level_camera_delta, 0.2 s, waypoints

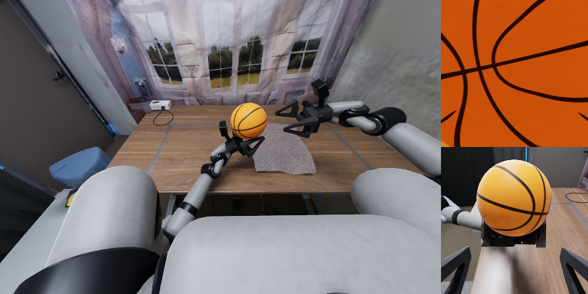R 209 252 375, -98 22 2, 1 -1 100, 89. L 136 293 373, 76 -66 -1, -1 -1 -100, 89. Base. Camera 523, 0 71 70, 100 0 0

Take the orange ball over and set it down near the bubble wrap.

R499499499500500500500 L500500500500500500500 B500500500
